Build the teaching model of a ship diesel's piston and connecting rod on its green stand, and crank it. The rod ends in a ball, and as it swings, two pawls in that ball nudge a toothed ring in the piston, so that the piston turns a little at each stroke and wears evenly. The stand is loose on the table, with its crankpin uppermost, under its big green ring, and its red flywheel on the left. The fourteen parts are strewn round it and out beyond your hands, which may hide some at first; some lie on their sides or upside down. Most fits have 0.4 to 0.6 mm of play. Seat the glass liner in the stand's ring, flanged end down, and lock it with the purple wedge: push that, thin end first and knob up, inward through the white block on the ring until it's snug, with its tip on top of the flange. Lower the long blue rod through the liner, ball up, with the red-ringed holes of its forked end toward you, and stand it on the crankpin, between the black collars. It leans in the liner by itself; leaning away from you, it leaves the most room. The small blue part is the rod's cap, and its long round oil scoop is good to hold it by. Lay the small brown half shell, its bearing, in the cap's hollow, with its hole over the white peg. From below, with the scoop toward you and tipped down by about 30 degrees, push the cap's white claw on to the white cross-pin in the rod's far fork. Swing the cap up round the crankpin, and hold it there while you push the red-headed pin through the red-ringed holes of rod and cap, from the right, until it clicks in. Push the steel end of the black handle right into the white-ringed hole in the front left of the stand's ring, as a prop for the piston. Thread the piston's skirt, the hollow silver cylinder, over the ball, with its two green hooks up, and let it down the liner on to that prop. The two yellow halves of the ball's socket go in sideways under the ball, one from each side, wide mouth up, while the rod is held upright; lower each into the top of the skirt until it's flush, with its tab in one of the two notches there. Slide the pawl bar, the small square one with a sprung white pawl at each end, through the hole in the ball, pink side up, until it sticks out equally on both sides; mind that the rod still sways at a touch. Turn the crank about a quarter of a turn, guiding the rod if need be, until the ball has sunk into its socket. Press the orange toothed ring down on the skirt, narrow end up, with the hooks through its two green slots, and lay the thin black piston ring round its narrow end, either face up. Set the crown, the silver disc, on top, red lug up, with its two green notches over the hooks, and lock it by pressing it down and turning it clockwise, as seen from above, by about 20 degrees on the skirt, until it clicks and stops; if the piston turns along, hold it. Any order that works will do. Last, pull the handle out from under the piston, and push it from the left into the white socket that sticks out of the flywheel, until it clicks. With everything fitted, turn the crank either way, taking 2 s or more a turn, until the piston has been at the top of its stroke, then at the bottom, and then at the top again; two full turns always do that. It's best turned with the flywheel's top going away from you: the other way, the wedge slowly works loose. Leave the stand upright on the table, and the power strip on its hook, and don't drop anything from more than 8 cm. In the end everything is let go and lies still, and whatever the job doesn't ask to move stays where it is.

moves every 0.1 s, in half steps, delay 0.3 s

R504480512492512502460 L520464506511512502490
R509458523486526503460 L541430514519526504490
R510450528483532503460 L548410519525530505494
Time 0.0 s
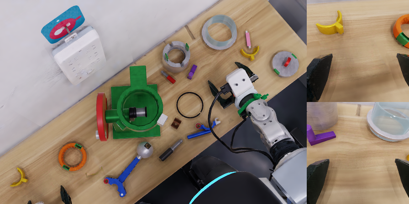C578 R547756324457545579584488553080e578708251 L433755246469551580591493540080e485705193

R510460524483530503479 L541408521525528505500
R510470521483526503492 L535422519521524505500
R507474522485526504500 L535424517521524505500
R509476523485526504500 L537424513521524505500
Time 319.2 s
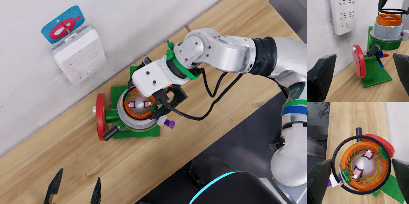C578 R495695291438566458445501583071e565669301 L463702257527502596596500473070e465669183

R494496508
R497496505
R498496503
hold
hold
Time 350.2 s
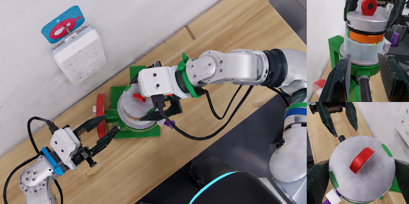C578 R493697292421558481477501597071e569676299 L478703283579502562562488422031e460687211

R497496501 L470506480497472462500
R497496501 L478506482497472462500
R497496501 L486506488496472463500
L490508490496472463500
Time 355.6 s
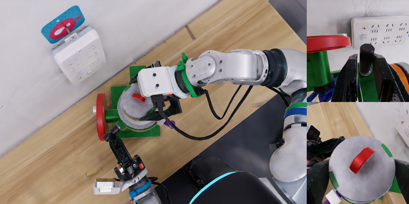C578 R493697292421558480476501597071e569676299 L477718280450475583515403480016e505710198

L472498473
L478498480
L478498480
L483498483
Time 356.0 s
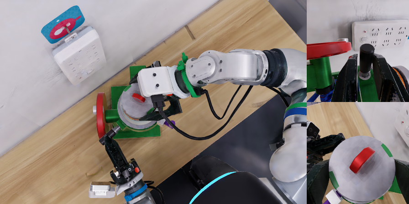C578 R492697292421558480476501597071e569676299 L475718278450476583514403480015e505710196

L484498484
L483498483
L482498480
L482498480e508496491
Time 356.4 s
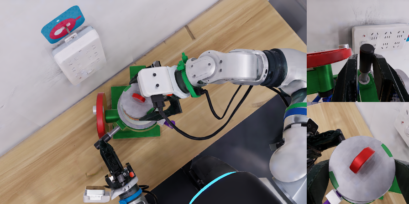C578 R492697292421558480476501597071e569676299 L472718276451476583514403480015e503709194

L486496485e511498495
L488494489
L495494494
L495496494
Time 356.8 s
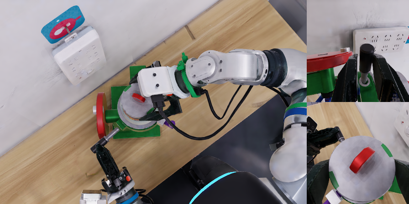C578 R492697292421558480476501597071e569676299 L470718274450476583513403480015e503709193

L495496494
L495496494
L496496495
L498498496
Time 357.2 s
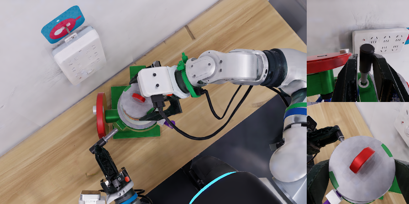C578 R492697292421558480476501597071e569676299 L470718274450476583513403480015e504709193

hold
hold
hold
hold
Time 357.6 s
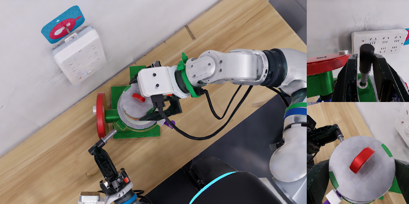C578 R492697292421558480476501597071e569676299 L469718273450475583514403479015e503708192

L480504494492512497490
L459508489486526495490
L449512489481536492490
L447510495484536489490e431478487
L447512502482534487490e437484503
L447512507479532488490
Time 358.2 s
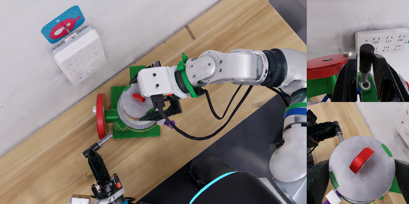C578 R492697292421558480476501597071e569676299 L466719271459480589513402484015e497707189

L450512519478534490490
L457512531481534489490
L463512547481534489490
L469516552478530490490
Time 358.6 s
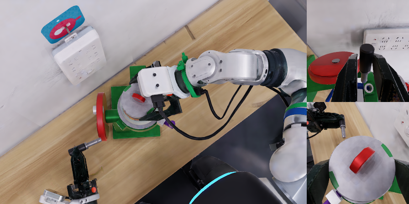C578 R492697292421558480476501597071e569676299 L458721272480493598506400494015e484703190

L478514536484520491490
L484516530486514493490
L487510533490512493490e481490562
L484500537492512494490e481486570
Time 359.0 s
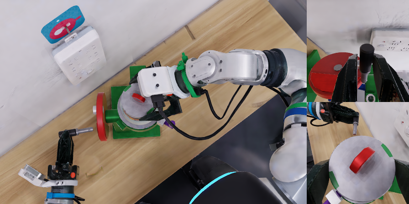C578 R492697292421558480476501597071e569676299 L454721280500502600502400502015e473701201

L483502527492508494490
L485504519492506497490
L490500515
L495496514
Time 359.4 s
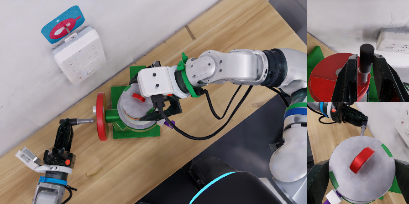C578 R492697292421558480476501597071e569676299 L453724287512511599500401511015e468698213

L494492515
L495486521
L496486524
L496486524504498498490
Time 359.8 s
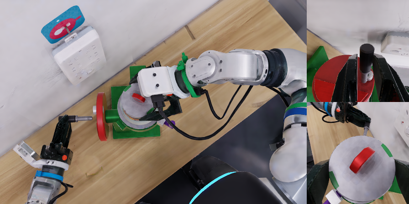C578 R492697292421558480476501597071e569676299 L453726289515514598499401515015e466696218

L493486517
L495486511
L494486508
L493484507
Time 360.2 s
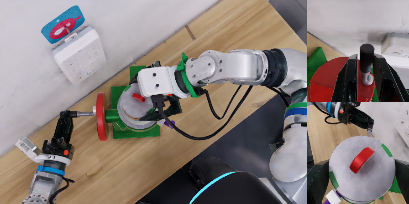C578 R492697292421558480476501597071e569676299 L453726292515515598499401515015e466695220

L493484507
L493484507
L493486507
L494488505
L496494502
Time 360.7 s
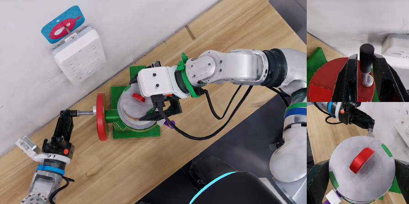C578 R492697292421558480476501597071e569676299 L453726292515515598499401515015e466695221

hold
hold
hold
L502500501
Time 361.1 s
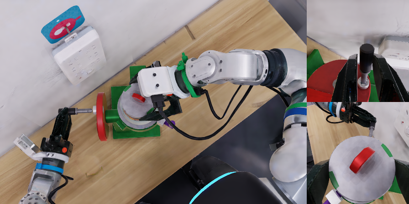C578 R492697292421558480476501597071e569676299 L452724293514513598498401513015e466695221

L506500502
L511500502
L516500501
L515498503
L515496503
L518498503
L516498501
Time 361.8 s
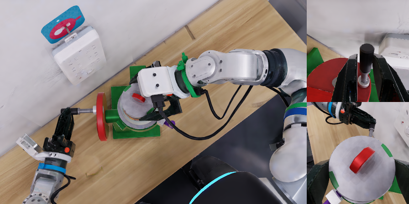C578 R492697292421558480476501597071e569676299 L454724293514513598498401514015e467696220

L513496502
L506498502e511508505
L503498502e507506507
hold
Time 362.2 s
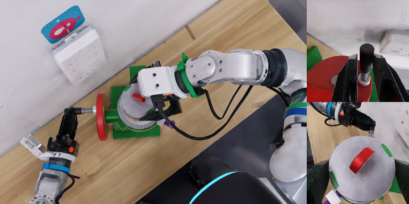C578 R492697292421558480476501597071e569676299 L456724293514514598498401514015e469699218

hold
hold
hold
hold
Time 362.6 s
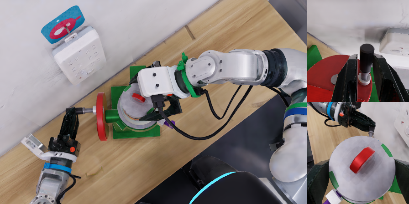C578 R492697292421558480476501597071e569676299 L457724293514513598498401514015e470700218

hold
L504498501
L509498501
L514498500
